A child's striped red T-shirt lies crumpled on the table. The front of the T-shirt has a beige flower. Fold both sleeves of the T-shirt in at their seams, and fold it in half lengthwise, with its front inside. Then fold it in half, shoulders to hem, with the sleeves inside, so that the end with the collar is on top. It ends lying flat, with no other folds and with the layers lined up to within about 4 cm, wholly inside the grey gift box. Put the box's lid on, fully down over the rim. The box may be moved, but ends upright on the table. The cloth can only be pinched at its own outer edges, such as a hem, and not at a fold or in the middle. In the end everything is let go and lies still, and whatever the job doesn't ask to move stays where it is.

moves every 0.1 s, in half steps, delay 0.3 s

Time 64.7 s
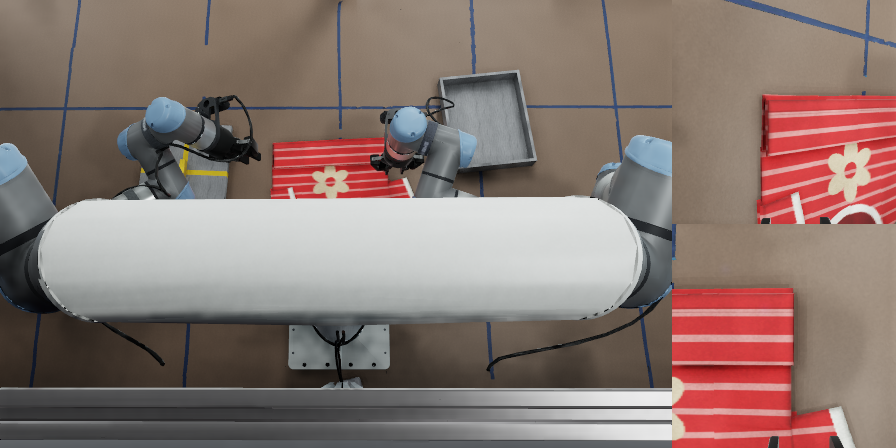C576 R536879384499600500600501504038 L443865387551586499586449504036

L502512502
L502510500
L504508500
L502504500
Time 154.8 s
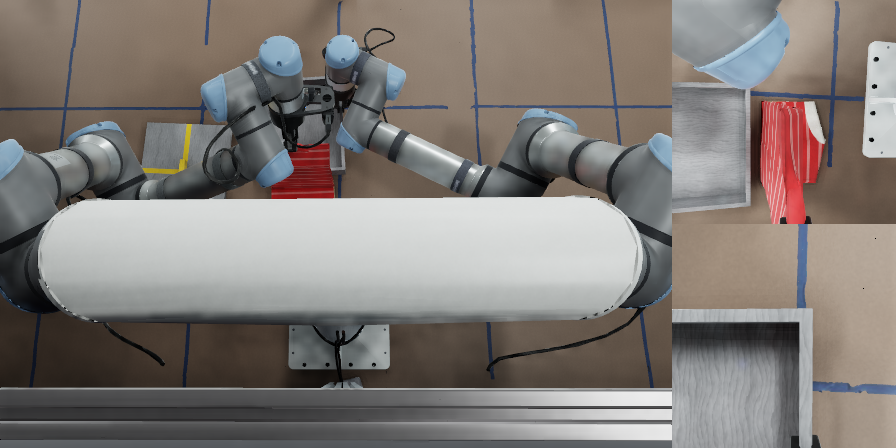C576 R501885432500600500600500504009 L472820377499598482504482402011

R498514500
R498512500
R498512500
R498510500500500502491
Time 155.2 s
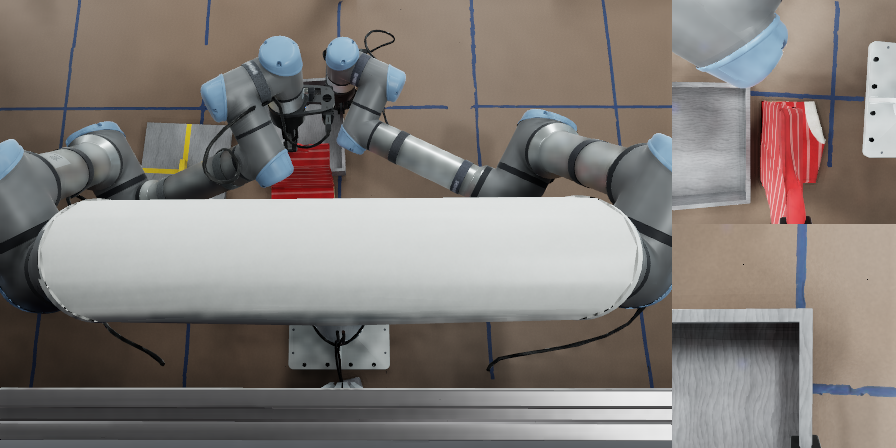C576 R501887432500600500600500504009 L472820377499598482504482402011

R500510500
R500510500
R500510500
R502510500
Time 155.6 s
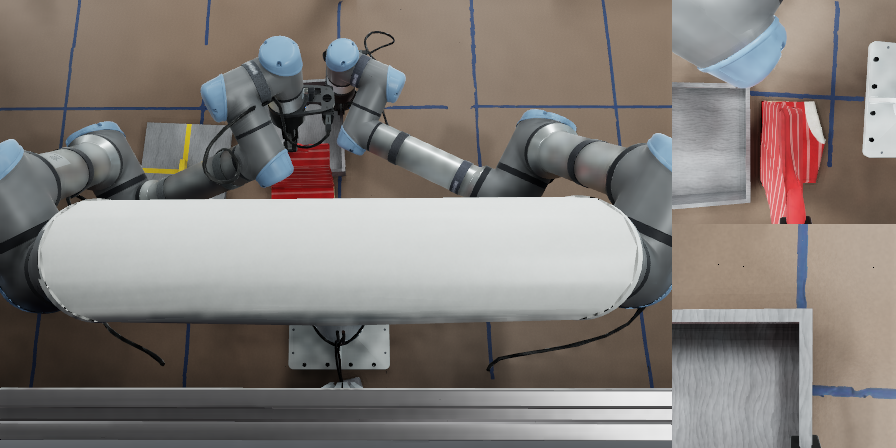C576 R501888432500600500600500504009 L472820377499598482504482402011

R502512500
R502510498
R502510498
R500510498
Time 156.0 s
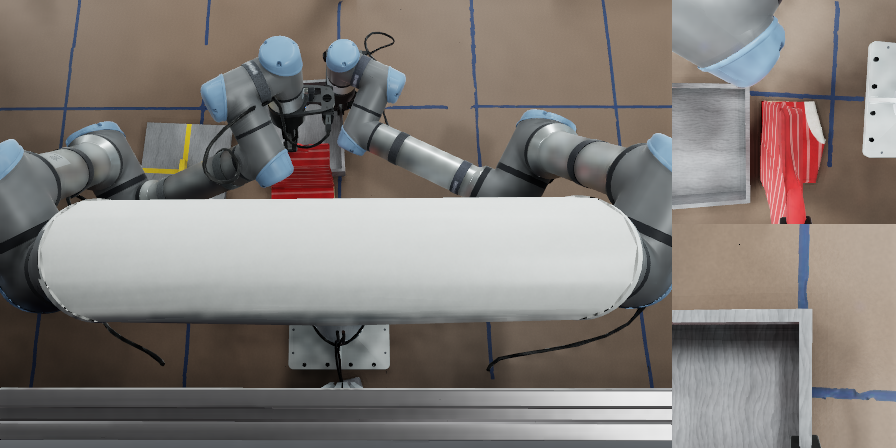C576 R501889432500600500600500504009 L472820377499598482504482402011

R500510498
R502510500
R500508500
R500506500
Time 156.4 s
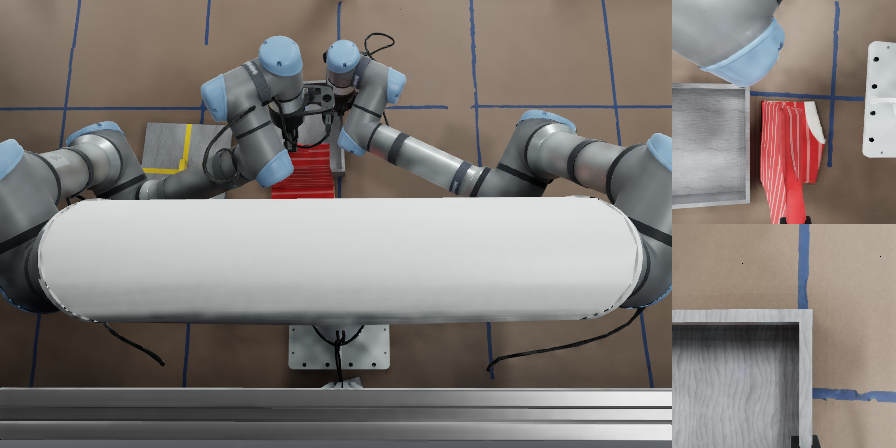C576 R501890432499600500600501504009 L472820377499598482504482402011

hold
hold
hold
hold
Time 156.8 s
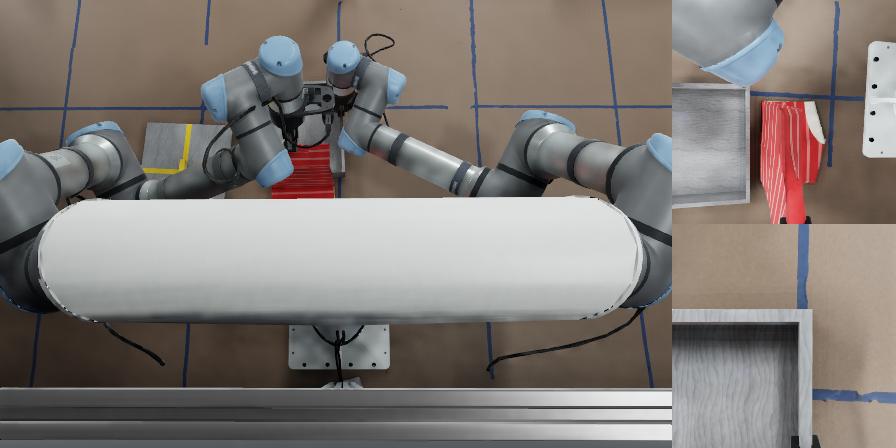C576 R501891432500600500600500504009 L472820377499598482504482402011

hold
R500500500498500500518
R498500498498502500518
R498500498498502500518
R500498498500502500518
R500452500500500500511
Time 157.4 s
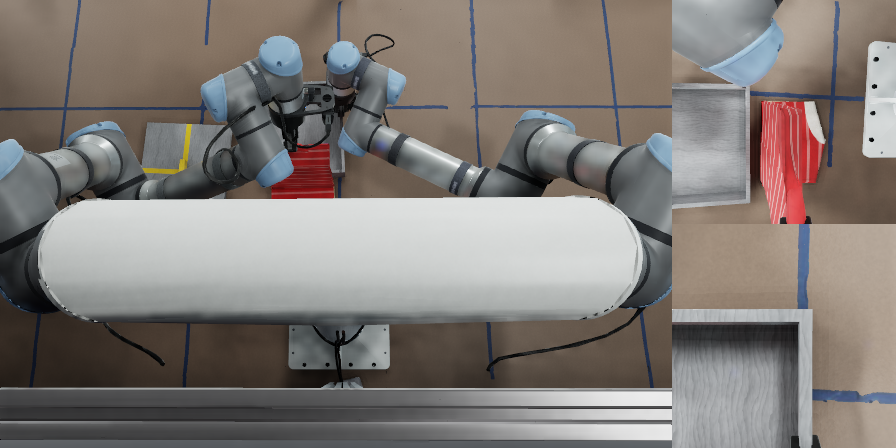C576 R501891432499600500600501504009 L472820377499598482504482402011

R502408502
R536374502
R576358504
R608352502
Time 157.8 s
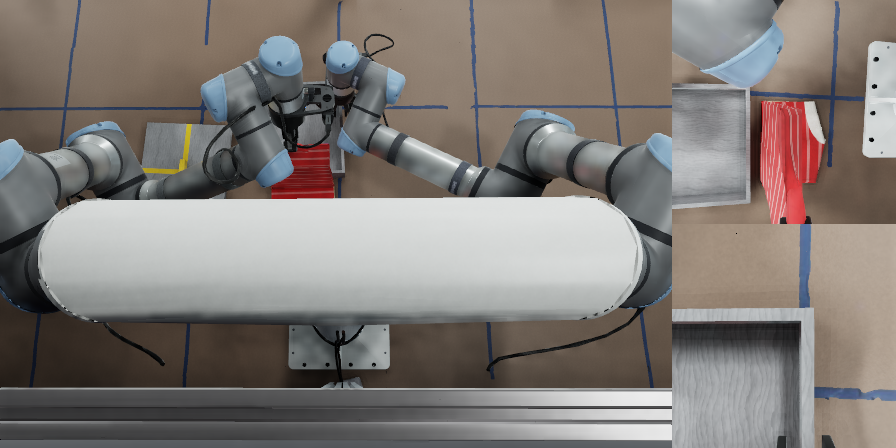C576 R500890431499600499600501503027 L472820377499598482504482402011

R594388501
R606386501
R612384500
R626374502
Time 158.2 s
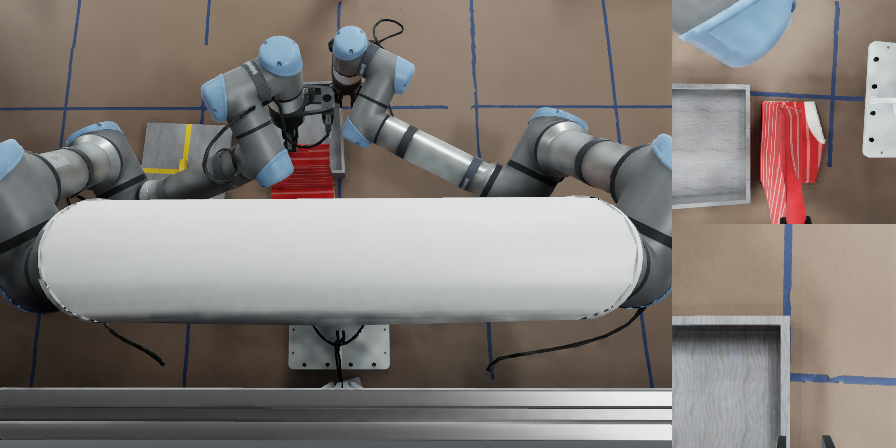C576 R506874431499600499600501503027 L472820377499598482504482402011

R602400501
R608394500
R614388500
R626374502
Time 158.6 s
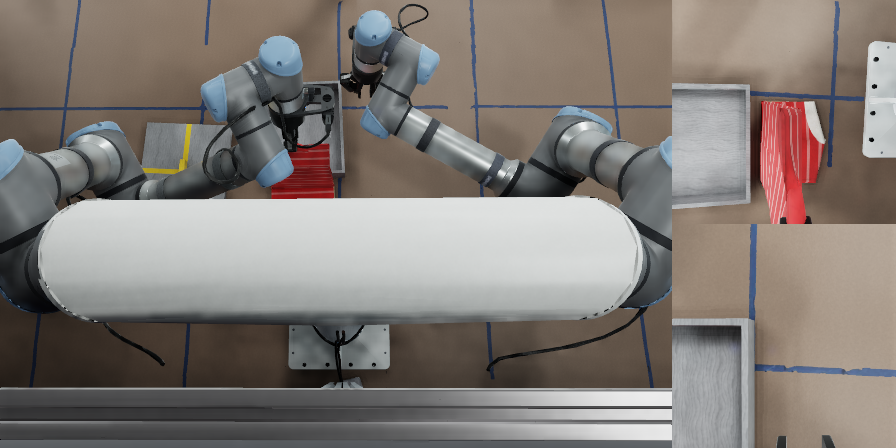C576 R519860431499600499600501503027 L472820377499598482504482402011

R602400501
R608392500
R612388500
R624374502
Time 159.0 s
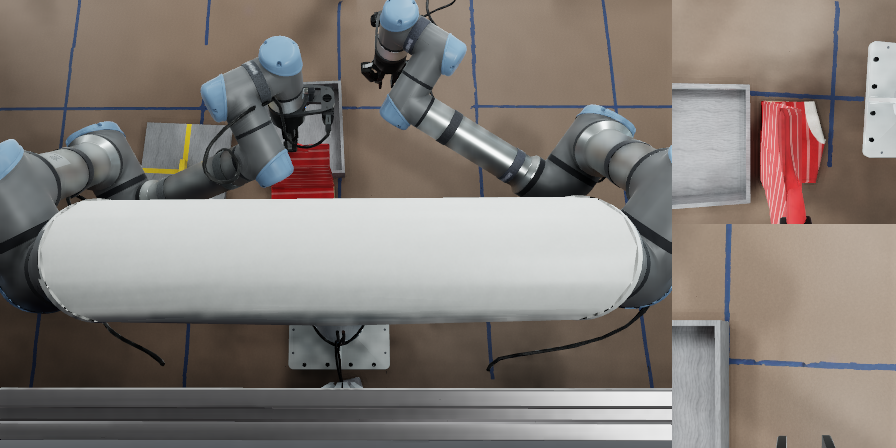C576 R531846431499600499600501504027 L472820377499598482504482402011

R602400501
R574430500
R544460500
R524480501
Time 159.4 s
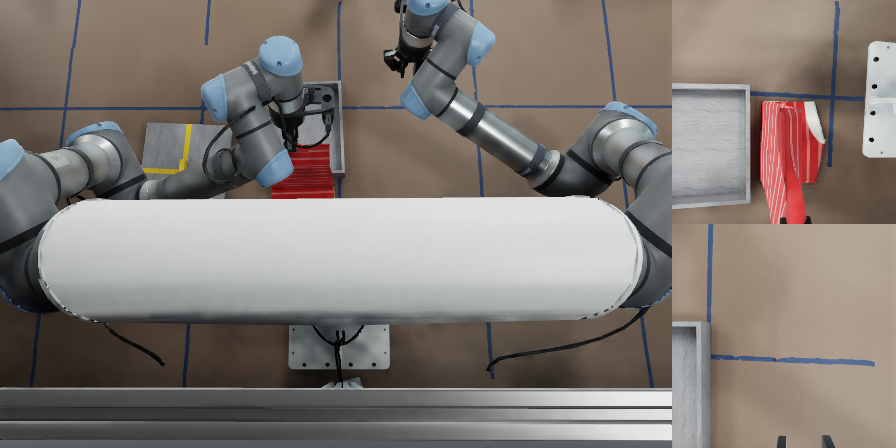C576 R544833432499600499600501504027 L472820377499598482504482402011

R514490501
R508496502
hold
hold
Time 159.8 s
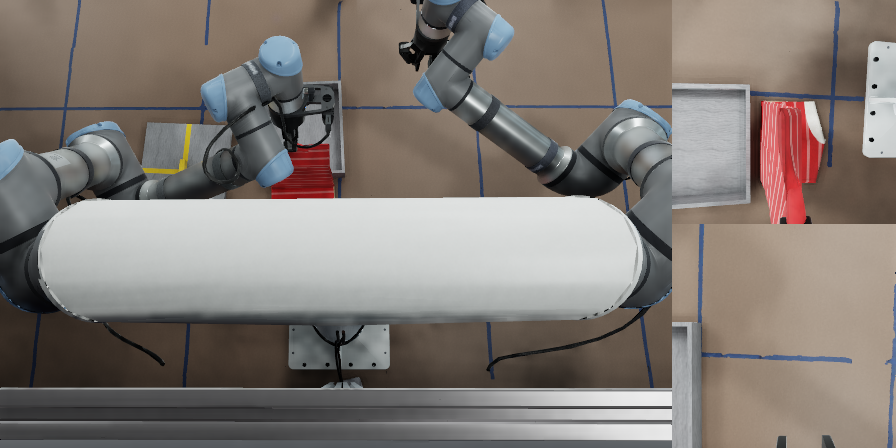C576 R551826431499600499600501503027 L472820377499598482504482402011

R498504500
R496504500
R496504500
R496504500
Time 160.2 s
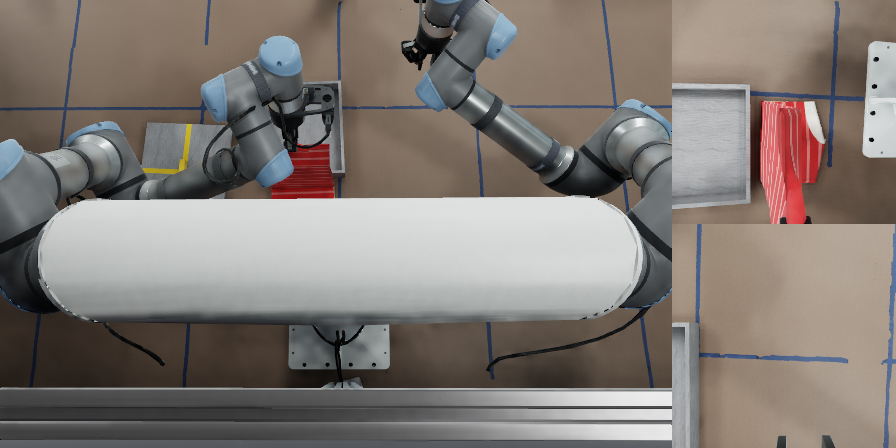C576 R552825432499600500600501503027 L472820377499598482504482402011

R498502498
R498502498
hold
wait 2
L501504512
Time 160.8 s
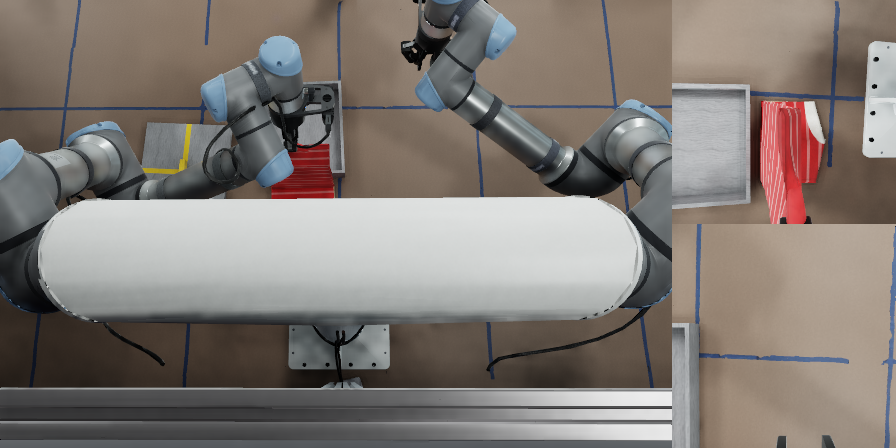C576 R552826432499600500600501503027 L472820377499598482504482402011

L499508524502500500490
L499510528
L500512536506500500490
L500514540506500500490
L498516544508500500490
L498518546508500500490
L498518548508500500490
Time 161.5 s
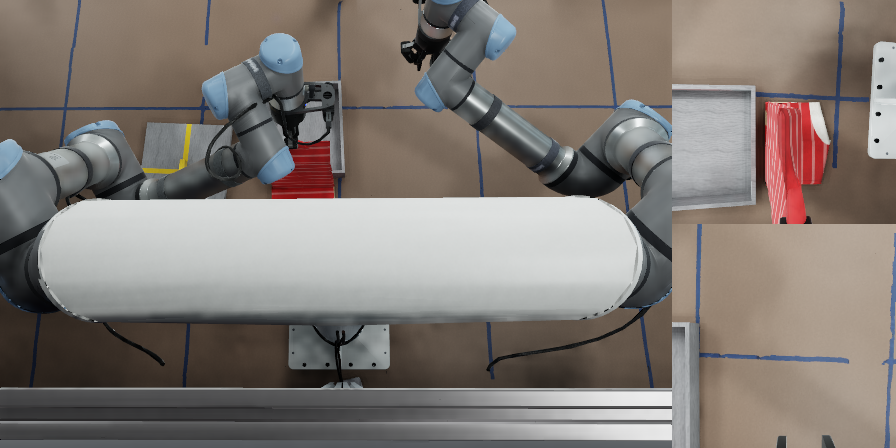C576 R552826432499600500600501503027 L472821380500599483504483401011

L498518548508500500490
L498518546506500500490
L498518546506500500490
L498518548506500500490
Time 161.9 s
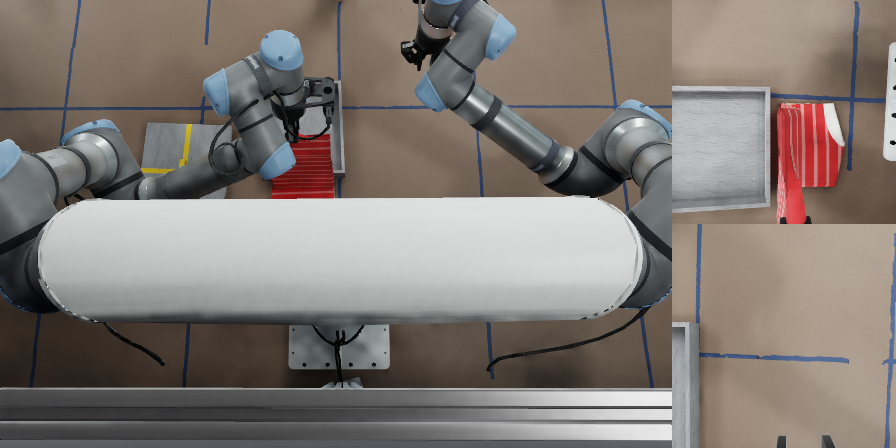C576 R552826432499600500600501503027 L472823385500599486503486401011

L498518548506500500490
L497518550508500500490
L497520550508500502490
L497520550508500502490
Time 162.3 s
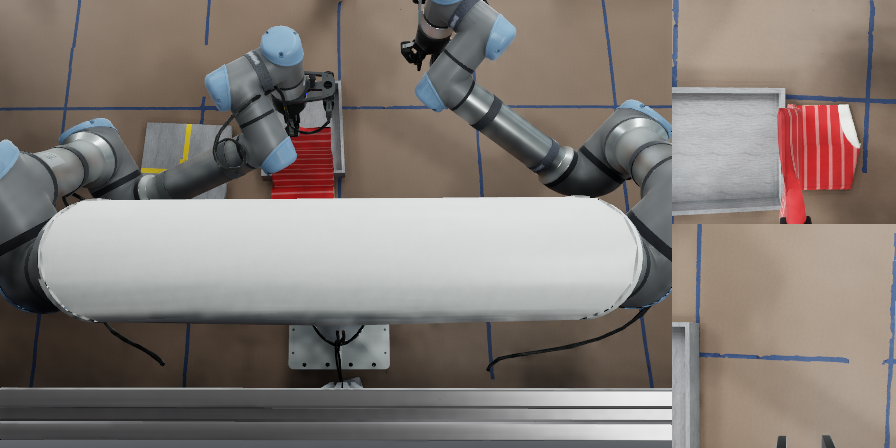C576 R552826432499600500600501503027 L472825390500599489503489401011

L497520550508500502490
L498518546506500500490
L498518546
L498518546506500500490
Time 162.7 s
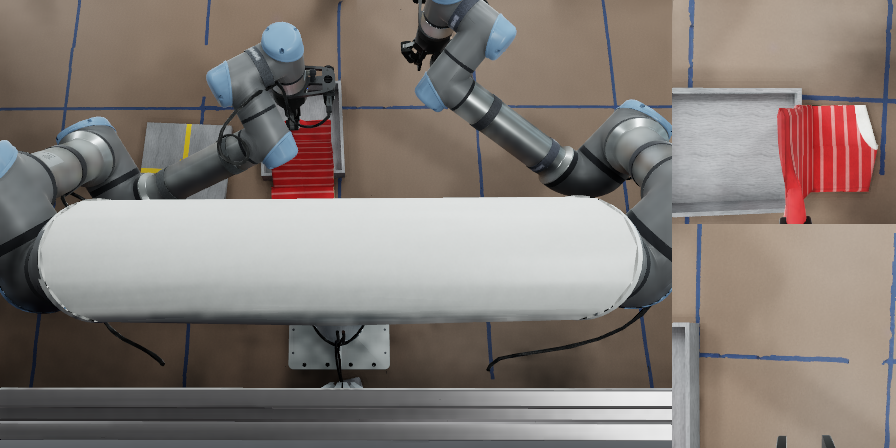C576 R552826432499600500600501503027 L472827396500600492503492400011

L498518546
L498520546506500500490
L496520548506500500490
L498520548506500500490
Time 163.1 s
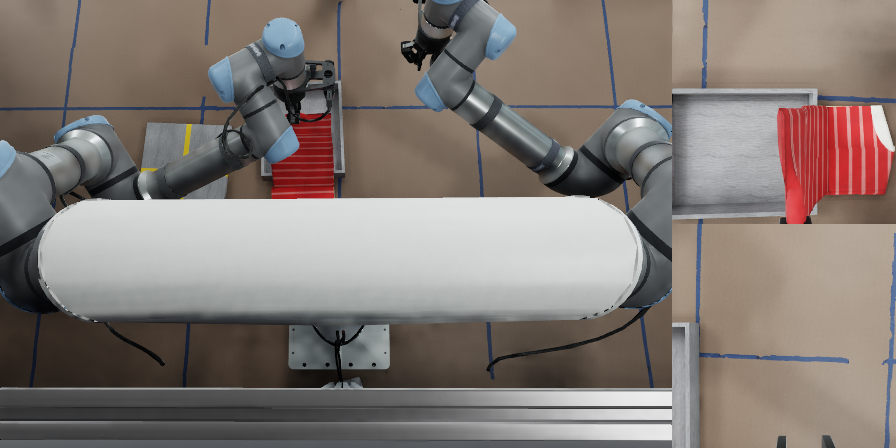C576 R552826432499600500600501503027 L473829401500600494503494400011

L496520548506500500490
L496520544
L498520544
L498522544
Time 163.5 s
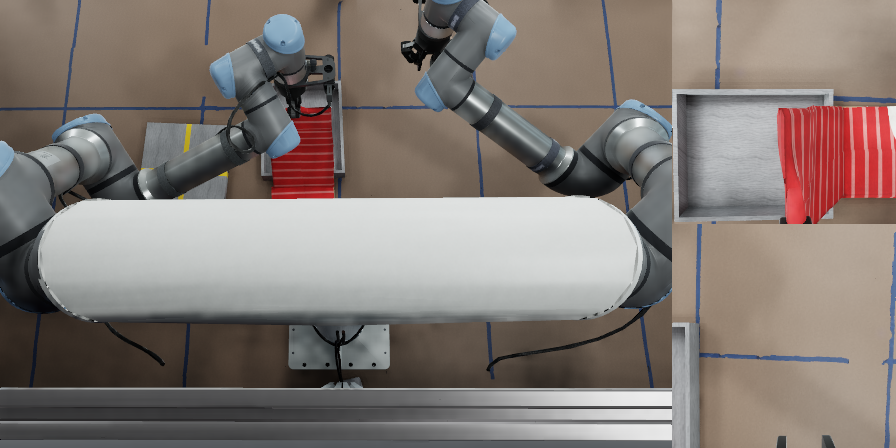C576 R552826432499600500600501503027 L473832407500600497503497400011

L498522544
L498524544502500500490
L498524544
L498524544
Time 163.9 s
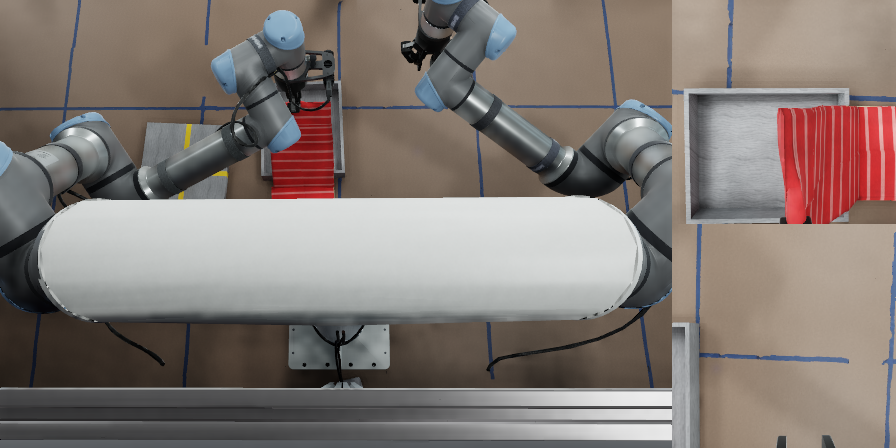C576 R552826432499600500600501503027 L472834412500600498503498400011

L498524546
L498522542
L498522542
L498524540
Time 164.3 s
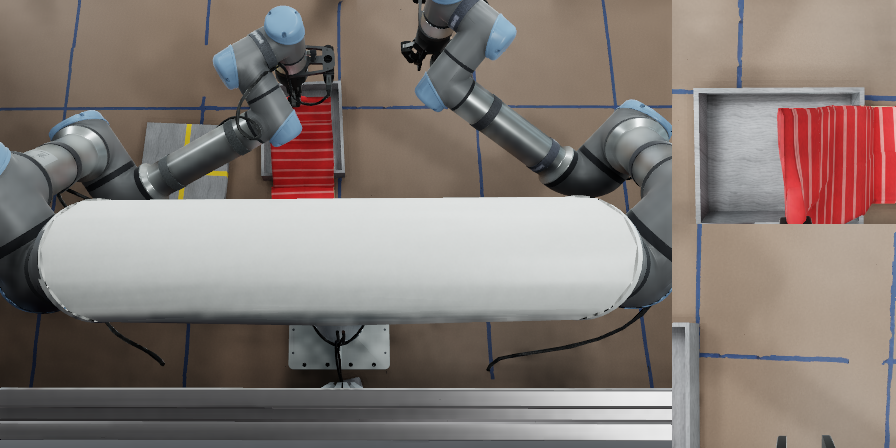C576 R552826432499600500600501503027 L472837416500600498503498400011

L498524542
L498526542
L498526544
L498526544
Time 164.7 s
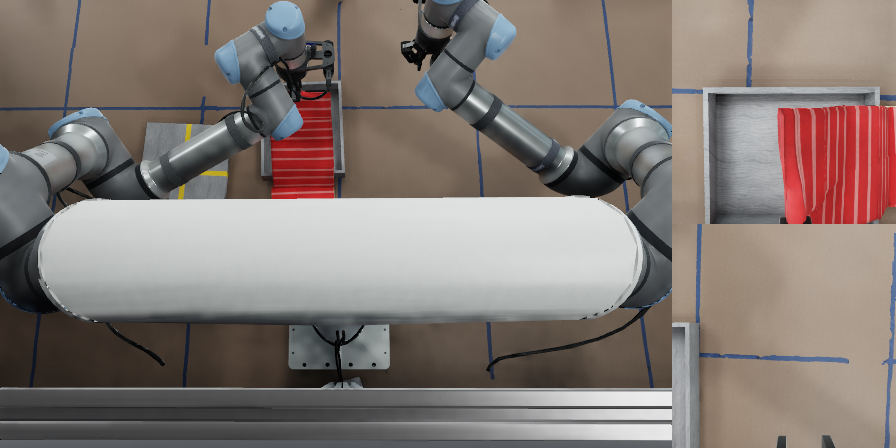C576 R552826432499600500600501503027 L472840421500600498503498400011

L498526544
L498522540
L498524540
L498524540
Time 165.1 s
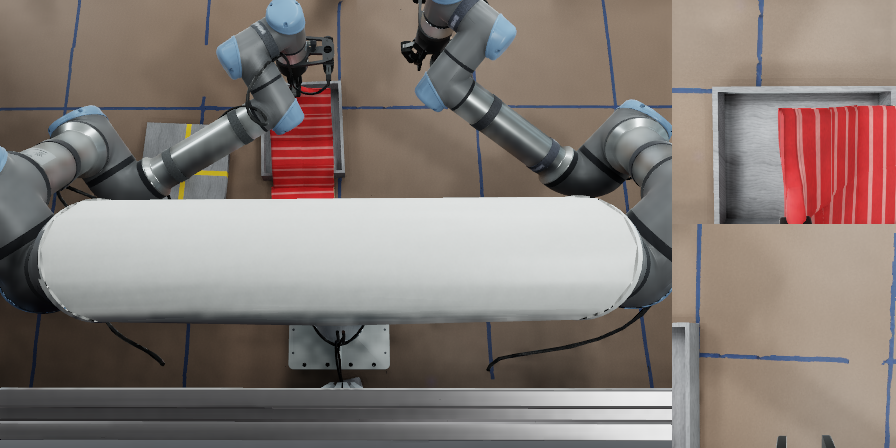C576 R552826432499600500600501503027 L472844426500600498503498400011

L498526542
L498526542
L498526542
L498526542
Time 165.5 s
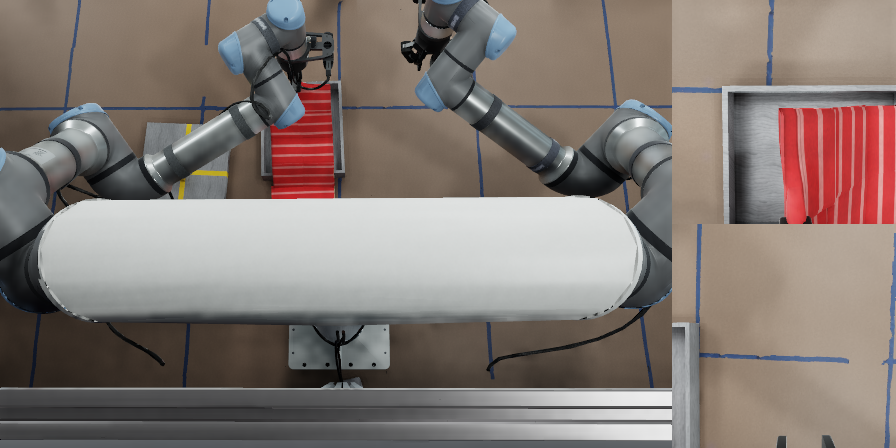C576 R552826432499600500600501503027 L472847431500600498503498400011

L498526542
L500524538
L500526536
L500526532
